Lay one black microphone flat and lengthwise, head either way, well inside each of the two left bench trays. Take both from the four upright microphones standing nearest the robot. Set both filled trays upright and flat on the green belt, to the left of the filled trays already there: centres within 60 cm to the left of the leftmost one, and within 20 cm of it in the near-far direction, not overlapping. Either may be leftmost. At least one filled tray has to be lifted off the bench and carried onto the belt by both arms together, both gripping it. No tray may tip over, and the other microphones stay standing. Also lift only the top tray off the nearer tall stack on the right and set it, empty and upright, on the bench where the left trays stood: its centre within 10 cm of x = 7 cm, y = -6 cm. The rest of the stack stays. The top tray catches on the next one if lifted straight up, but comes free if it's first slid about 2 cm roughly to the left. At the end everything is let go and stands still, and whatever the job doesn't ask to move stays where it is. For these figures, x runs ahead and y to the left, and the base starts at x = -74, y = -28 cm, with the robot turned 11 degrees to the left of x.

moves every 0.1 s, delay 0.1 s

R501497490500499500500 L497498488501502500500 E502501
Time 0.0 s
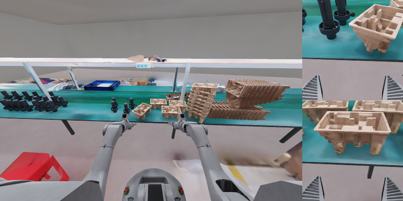C530 R561660413497564576600504501117e553603265 L447660413499564577600501500119e435603263 E500530

R502494480500497500500 L493496477501505500500
R504490458499494500484 L485494452502510500491
R507486443498492499484 L479492434503513500491
R509485434498491498478 L475493423503514501489
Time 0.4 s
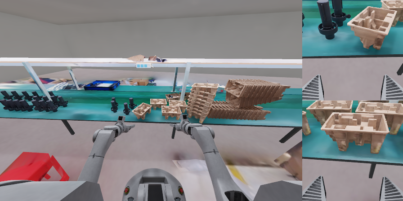C530 R562654400491564576600504508100e558605254 L442655398510560579599500488110e427601248 E500530

R508485433498491498488 L477493421503515500494
R508486432498491499480 L479493420503516500490
R507485432498491499487 L481493420502516500494
R507486431498491498480 L482494420502516499490
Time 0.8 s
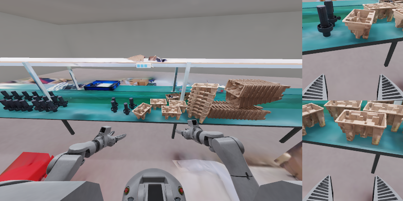C530 R565646375483565574598502520074e569604234 L433650369527556579595501467097e413589219 E500530

R505486431498491499488 L482493421502516499493
R504486432498491499481 L482494422502515499490
R503485434499490499488 L482494423502515498494
R502488444499492499485 L484495435502512498493
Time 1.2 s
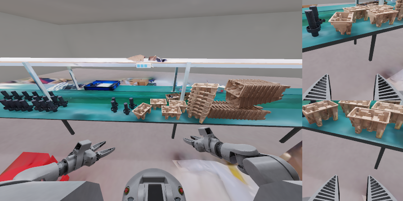C530 R568638350476566571595501532048e577596212 L425645339545552573585501448083e408574199 E500530

R501491452498493499492 L486496447501510499500
R499494468499495500493 L491497465501506499500
R498497479499497500500 L494498478501504499500
R498498490 L497498490
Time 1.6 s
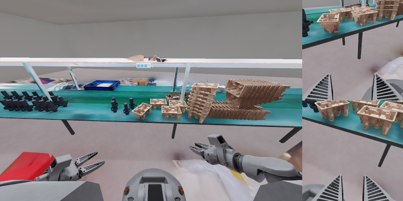C530 R569636337472567568592500538039e580588199 L421644324553550569579500439079e407567193 E500530

R498499496 L498499497e496495499
hold
hold
hold
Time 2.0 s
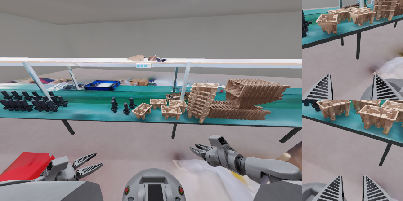C530 R569635336472567568592500538039e580587198 L420644323553550569579500439079e406565193 E500530

B505501501
B510501501
B515501501
B519502500
B521502500
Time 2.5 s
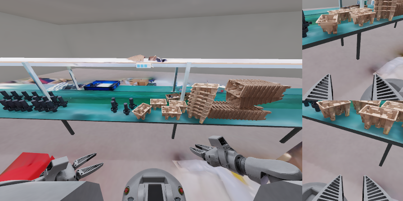C530 R570637336471567568592500539039e583589197 L422646323553549569579500439079e409567192 E500530

B522502500
B522503500
B522503500
B522503500
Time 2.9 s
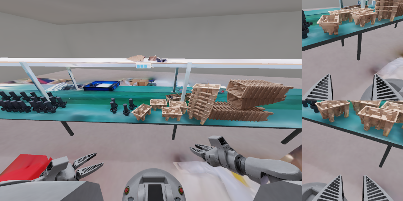C530 R568637336471567568592500539039e580588198 L420645323553549569579500439079e406567193 E500530

B522503500
B522503500
B521503500
B521503500
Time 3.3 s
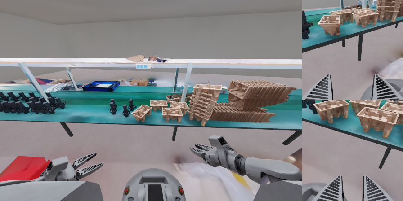C531 R569639335471567568592500539039e581590197 L421647322553549569579500439079e407569192 E500530

B521503500
B522503500
B522503500
B522503500
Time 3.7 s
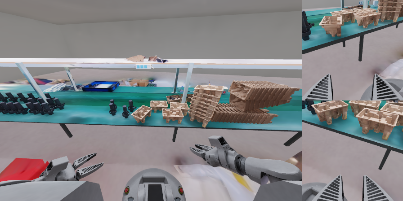C530 R570635334471567568592500539039e583587196 L423644321553549569579500439079e409565190 E500530

B522504500
B522504500
B522504500
B522503500
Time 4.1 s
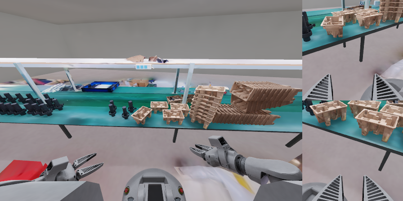C530 R566634336471567568592500539039e579586197 L418643321552549569580500439079e405564191 E500530

B522503500
B522503500
B522503500
B522503500
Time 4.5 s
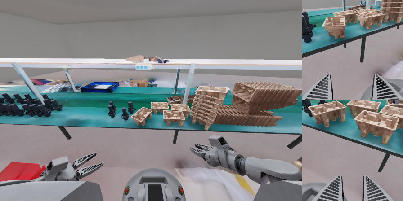C530 R570636333472567568593500538039e580588194 L422645321554549568578500438079e406566191 E500530

B522503500
B521503500
B521503500
B521503500
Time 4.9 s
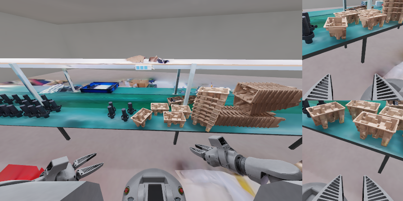C530 R570635336470567568592500540039e585587198 L423644321552549570580500440079e411565190 E500530

B522503500
B522503500
B522503500
B522503500
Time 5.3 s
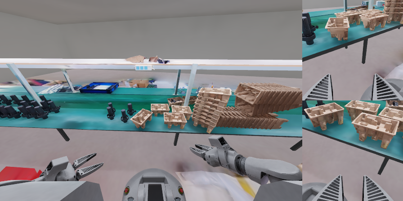C531 R570637335471567568592500539039e582588196 L422645321553549569579500439079e408567191 E500530

B522504500
B522504500
B522504500
B522503500
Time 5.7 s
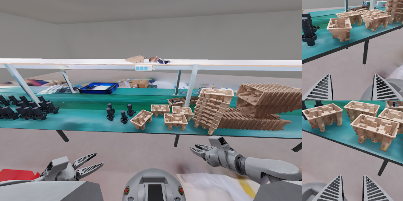C531 R568637336471567568592500539039e580588198 L420645323553549569579500439079e406567192 E500530

B522503500
B522503500
B522503500
B521503500
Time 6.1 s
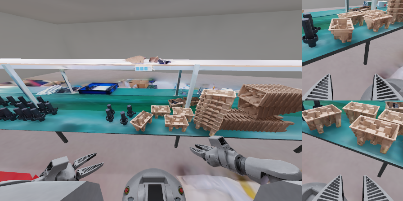C530 R570633336471567568592500538039e582585197 L422642324553549569579500438079e408563193 E500530

B521503500
B521503500
B522503500
B522503500
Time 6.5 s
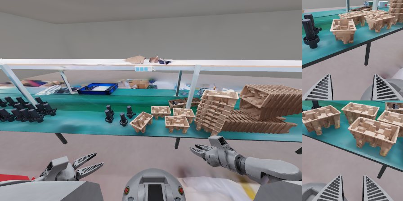C531 R571641333471567568592500539039e584593195 L424650320553549569579500439079e410571189 E500530

B522503500
B522503500
B522503500
B522503500
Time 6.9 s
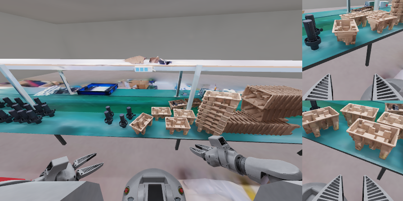C529 R569632336471567568592500539039e581584197 L421641323553549569579500439079e407562192 E500530

B522503500
B522503500
B522504500
B521504500
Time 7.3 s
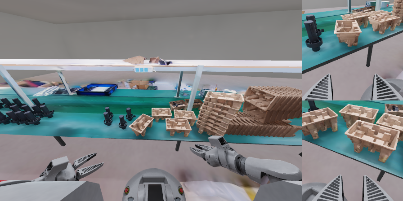C529 R571633337470567568592500540039e585584199 L423641322552549570580500440079e411563191 E500530

B521504500
B521503500
B522503500
B522503500
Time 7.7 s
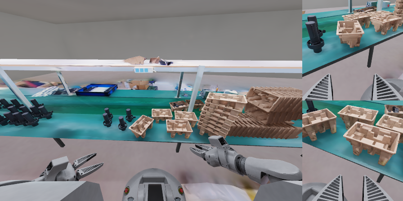C530 R568637335471567568592500539039e581588196 L420645321552549569580500439079e407567190 E500530

B522503500
B522503500
B522503500
B522503500
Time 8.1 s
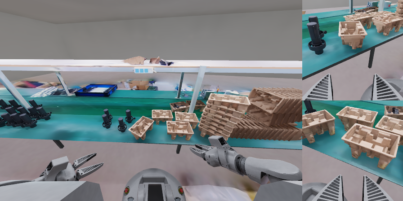C529 R569633333471567568592500539039e581584195 L421641320553549569579500439079e407563190 E500530

B522503500
B522503500
B522503500
B522503500
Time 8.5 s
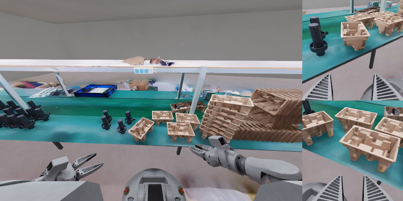C531 R566638336471567568592500539039e579590198 L418647322552549569580500439079e405568192 E500530

B522503500
B522503500
B521504500
B521504500
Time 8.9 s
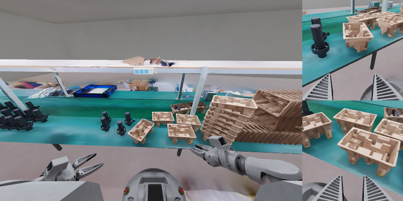C530 R569634337471567568592500539039e581585199 L421642323553549569579500439079e407564193 E500530

B521504500
B522503500
B522503500
B522503500
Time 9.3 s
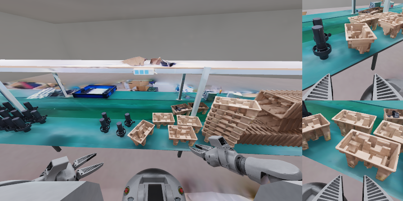C530 R568638334471567568592500538039e580589195 L421646321553549569579500439079e406568191 E500530

B522503500
B522503500
B522503500
B522503500
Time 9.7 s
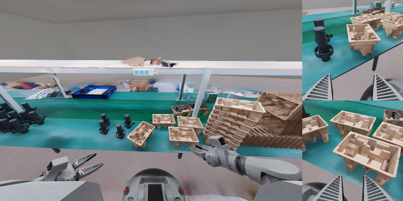C531 R567637333471567568592500539039e580589194 L420646319553549569579500439079e406567189 E500530

B522503500
B522503500
B522503500
B521503500
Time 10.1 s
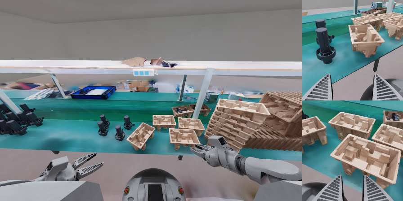C530 R569635333471567568592500539039e581587194 L421644319553549569579500439079e407565189 E500530

B521503500
B521503500
B522503500
B522503500
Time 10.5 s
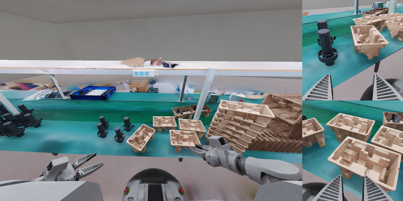C530 R569635335471567568592500538039e581586196 L421643323553549569579500439079e407565192 E500530

B522504500
B522504500
B522504500
B522503500
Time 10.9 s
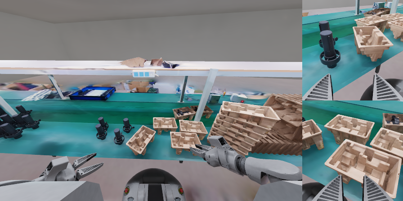C530 R568635339471567568592500539039e581586201 L420643326553549569579500439079e407565195 E500530

B522503500
B522503500
B522503500
B522503500
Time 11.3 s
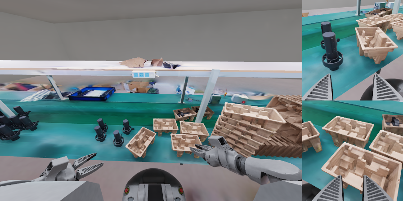C530 R564635334472567568592500538039e575587195 L416644322553549569579500438079e401565191 E500530

B522503500
B521503500
B521503500
B521503500
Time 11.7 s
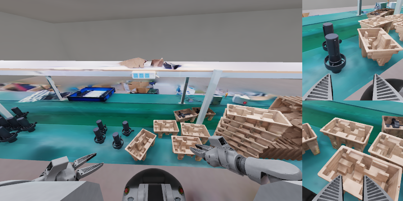C530 R573633338471567568592500539039e586585199 L425642324553549569579500439079e412563193 E500530

B522503500
B522503500
B522503500
B522503500
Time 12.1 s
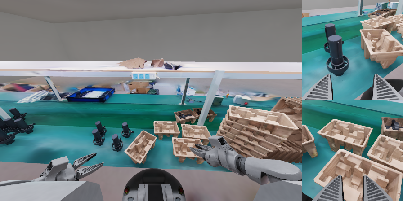C530 R570636333472567568592500538039e581587195 L422644321553549569579500438079e407566191 E500530

B522504500
B522504500
B522504500
B522503500
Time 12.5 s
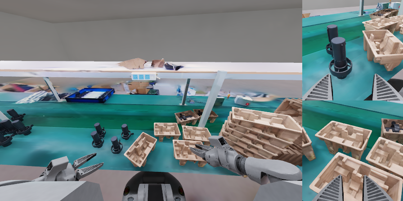C530 R568635333471567568592500538039e579587194 L420644320553549569579500439079e405565190 E500530

B522503500
B522503500
B522503500
B522503500
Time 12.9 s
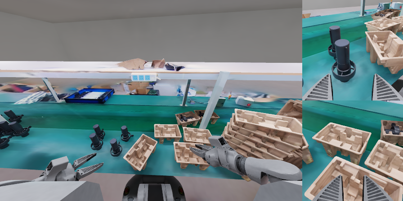C531 R567637333471567568592500539039e580588195 L419645320553549569579500439079e406567189 E500530

B521503500
B521503500
B521503500
B522503500
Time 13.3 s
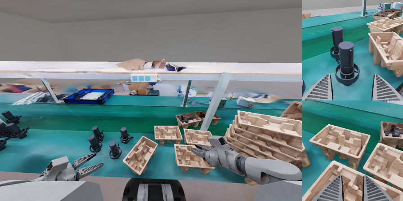C530 R567640335471567568592500539039e580592196 L419649321552549569580500440079e406570190 E500530

B517503500
B512503500
B507502500
hold
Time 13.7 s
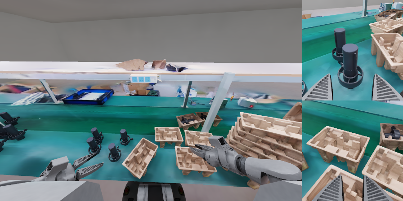C531 R570638333472567568592500538039e581590195 L422647321553549569579500438079e407568191 E498532

hold
E429607
E429607
E467568
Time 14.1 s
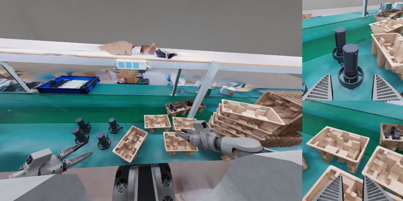C537 R556635339464567565588500548039e582587203 L410644311546549574585500447079e410565180 E491541

E500517
hold
hold
L503503506
L505507512
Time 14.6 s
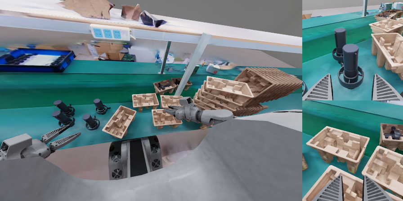C549 R547630344457567560581500558039e589582212 L406639300537549579591500458079e420561170 E486551

L509513525
L512518535
L513518540
L512518540
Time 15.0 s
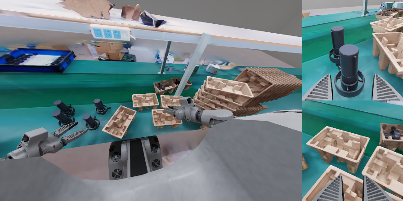C549 R547630344457567560581500558039e589582212 L412646311537549579591500458079e418567175 E486551

L509515534
L507512528
L504508519
L502505513
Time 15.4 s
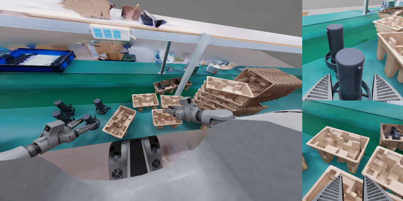C549 R547630344457567560581500558039e589582212 L416651322537549579591500458079e416573182 E486551

L500502506499500501460
L499501503499500501460
L499500501500500500460
L499501501500500500460
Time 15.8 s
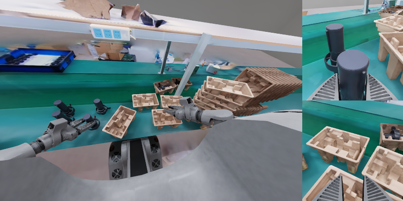C549 R547630344457567560581500558039e589582212 L416652323537550579591500457052e416574184 E486551

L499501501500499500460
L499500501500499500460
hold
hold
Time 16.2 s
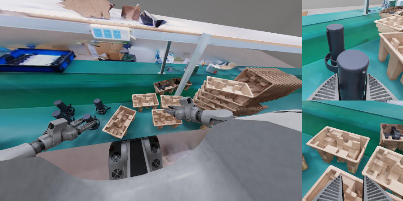C549 R547630344457567560581500558039e589582212 L416652324537550579591500458052e416573183 E486551

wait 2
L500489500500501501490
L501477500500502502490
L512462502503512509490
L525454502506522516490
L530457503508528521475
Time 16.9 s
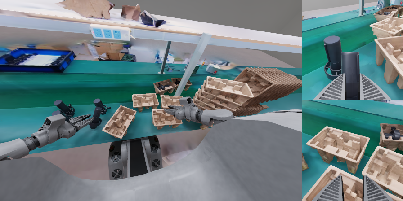C549 R547630344457567560581500558039e589582212 L420639325542551575583512446004e411569184 E486551

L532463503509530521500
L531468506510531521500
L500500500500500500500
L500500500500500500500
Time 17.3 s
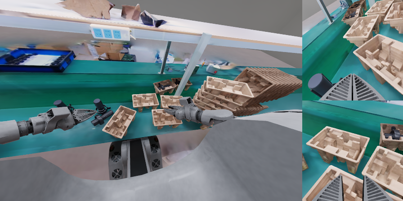C549 R547630344457567560582500558039e589582212 L429629327551554567560533427000e403564187 E486551

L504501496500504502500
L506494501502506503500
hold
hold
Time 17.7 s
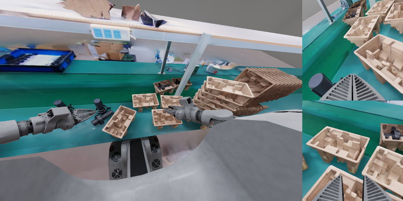C549 R547630344457567560581500558039e589582212 L429629326552555566558534426000e403564187 E486551

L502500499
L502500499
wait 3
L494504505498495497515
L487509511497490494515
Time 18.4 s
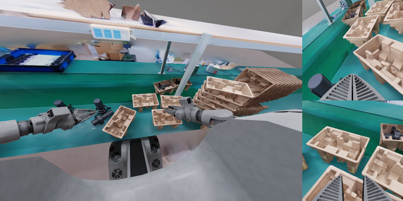C549 R547630344457567560581500558039e589582212 L429630326552555566559532426002e403565188 E486551

L475517522494481487540
L466522530492474482536
L466521529493475483540
L472518525495479485529
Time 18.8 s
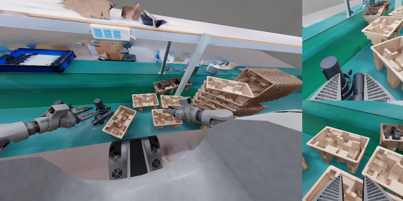C549 R547630344457567560581500558039e589582212 L418637335542552574583512445054e406571191 E486551

L482512517497486490523
L488507511498491493512
L494502506500496496506
L497501502
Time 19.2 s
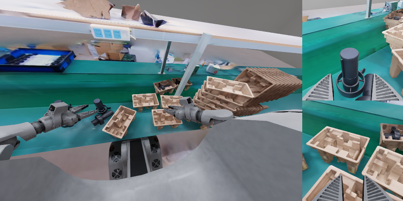C549 R547630344457567560581500558039e589582212 L412641340537550578590501457077e408576194 E486551

hold
hold
hold
L504503507
L506507512
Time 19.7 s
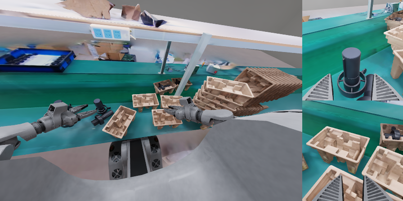C549 R547630344457567560581500558039e589582212 L413642341537550578590501457077e408577196 E486551

L508514524
L510519532
L509516532
L506512528
